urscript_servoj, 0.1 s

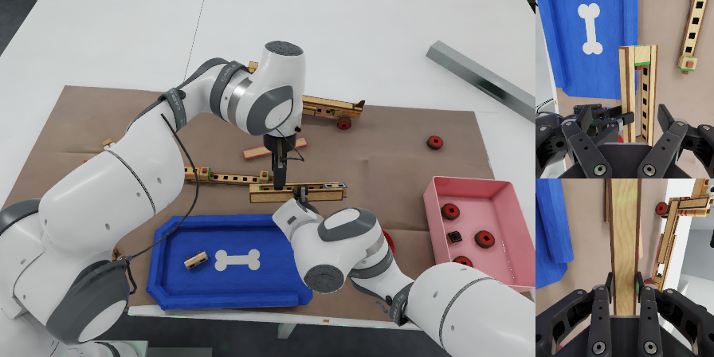R joints 1 -17 38 -147 -87 163 26, 433 -70 158, 79 11 -61, 60 6 80, 31. L joints -60 16 19 -84 -12 92 -132, 445 -13 240, -18 -2 -98, 98 7 -18, 84. Camera 0 -1 975, 51 1 -86, 6 -100 2
servoj([0.0128, -0.3022, 0.6585, -2.5603, -1.5106, 2.8378, 0.4617]) # right
rq_move(164) # right
servoj([-1.0431, 0.2845, 0.3249, -1.4721, -0.2107, 1.6100, -2.2968]) # left
rq_move(11) # left

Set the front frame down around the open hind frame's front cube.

servoj([0.0171, -0.3337, 0.7991, -2.5397, -1.6782, 2.6331, 0.7214]) # right
rq_move(255) # right
